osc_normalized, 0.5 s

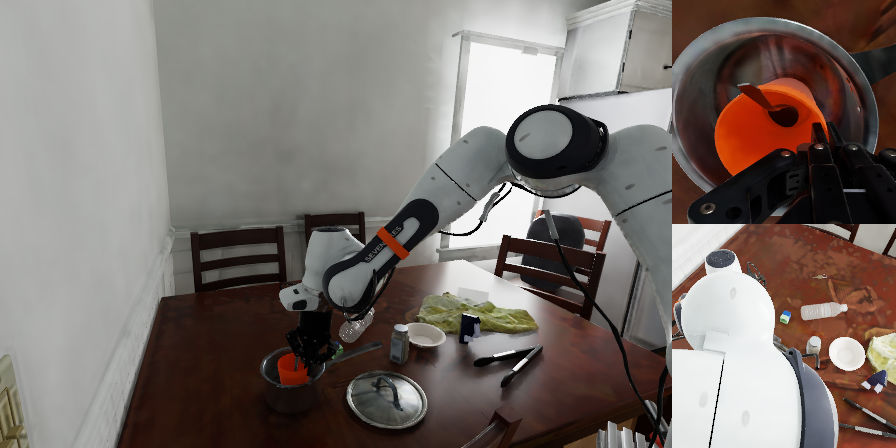R 653 43 86, 9 6 -99, -95 -30 -11, 6. Camera 182 574 601, 59 -78 -22, -79 -61 3

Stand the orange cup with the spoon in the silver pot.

[0.000, 0.001, 0.000, -0.002, -0.002, -0.004, 0.95]
